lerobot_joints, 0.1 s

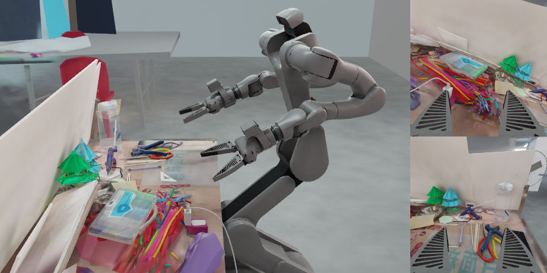R joints -144 5 8 -166 5 -24 7, 215 -262 202, 93 -1 -37, -1 -100 -1, 119. L joints 142 -16 -10 -167 -17 32 -10, 209 261 188, 92 0 -40, 13 -95 29, 119. Base. Camera 519 1737 845, -18 -92 -34, -98 20 0
{"right_j1.pos": -143.7, "right_j2.pos": 5.0, "right_j3.pos": 8.4, "right_j4.pos": -166.1, "right_j5.pos": 4.9, "right_j6.pos": -24.1, "right_j7.pos": 6.7, "right_grip.pos": 99, "left_j1.pos": 141.5, "left_j2.pos": -16.4, "left_j3.pos": -10.3, "left_j4.pos": -166.8, "left_j5.pos": -17.0, "left_j6.pos": 32.0, "left_j7.pos": -10.4, "left_grip.pos": 99, "forward.pos": 0.0, "left.pos": 0.0, "turn_left.pos": 0.0}

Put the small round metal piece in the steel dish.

{"right_j1.pos": -143.7, "right_j2.pos": 5.0, "right_j3.pos": 8.4, "right_j4.pos": -166.1, "right_j5.pos": 4.9, "right_j6.pos": -24.1, "right_j7.pos": 6.7, "right_grip.pos": 100, "left_j1.pos": 141.5, "left_j2.pos": -16.4, "left_j3.pos": -10.3, "left_j4.pos": -166.8, "left_j5.pos": -17.0, "left_j6.pos": 32.0, "left_j7.pos": -10.4, "left_grip.pos": 99, "forward.pos": 10.4, "left.pos": 0.9, "turn_left.pos": -0.3}
